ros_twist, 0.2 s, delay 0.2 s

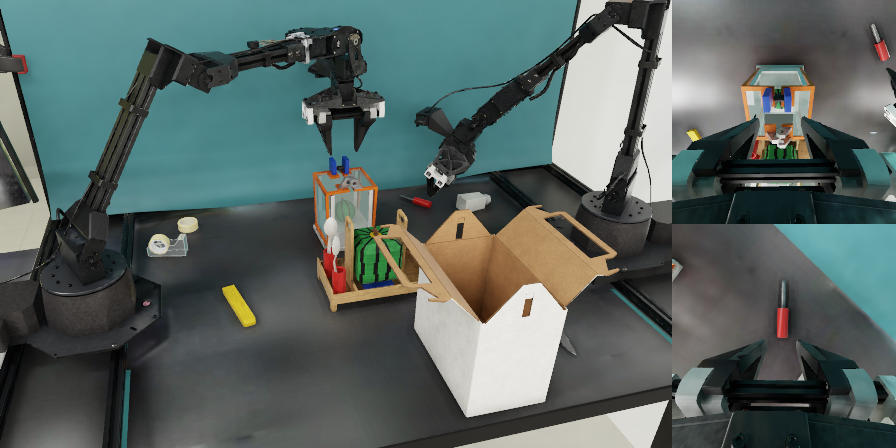R 276 -223 52, 35 31 -88, 67 -74 0, 34. L 228 1 191, 3 0 -100, 5 -100 0, 48. Camera -811 277 627, 84 -21 -49, -24 -97 0

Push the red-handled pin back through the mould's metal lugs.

right_twist: {linear: {x: 0.000, y: 0.000, z: 0.000}, angular: {x: 0.00, y: 0.00, z: 0.00}}
right_gripper: {position: 0.035}
left_twist: {linear: {x: 0.001, y: 0.001, z: -0.002}, angular: {x: 0.00, y: 0.00, z: 0.00}}
left_gripper: {position: 0.048}
